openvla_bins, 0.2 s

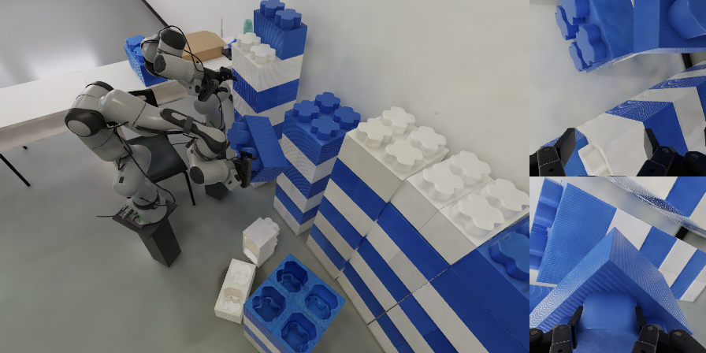R -52 -55 1327, 57 -14 81, -13 96 26, 55. L -156 -426 1325, 70 0 72, -64 46 62, 74. Camera 1866, 5 -63 -77

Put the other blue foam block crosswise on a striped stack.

132 102 130 153 133 131 43 110 160 124 111 152 119 217
